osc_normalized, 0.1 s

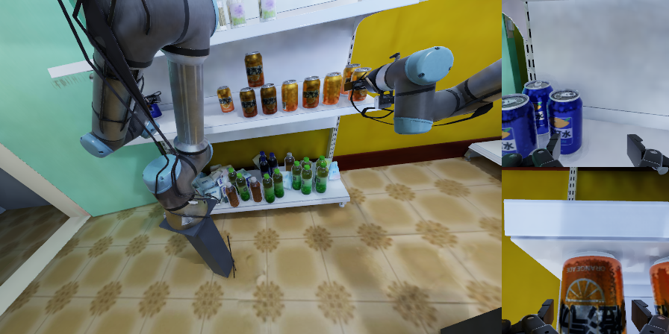R 554 -78 769, 89 31 -35, -33 95 0, 85. L 343 828 827, 81 49 -31, 51 -86 0, 74. Camera -261 41 997, 70 37 -61, 34 -92 -17

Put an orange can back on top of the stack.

[0.000, 0.000, 0.000, 0.000, 0.000, 0.000, 0.03, 0.000, 0.000, 0.000, 0.000, 0.000, 0.000, -0.69]
